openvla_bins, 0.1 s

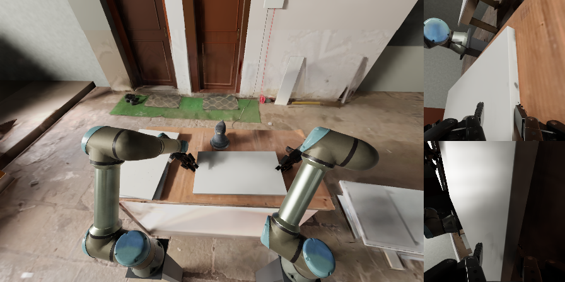R 431 189 1075, -78 63 -1, 49 61 63, 44. L -109 180 1094, 75 66 -8, -46 60 66, 43. Camera 955, -1 -69 -73

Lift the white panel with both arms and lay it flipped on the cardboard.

128 128 128 128 128 128 126 130 128 128 128 128 128 126
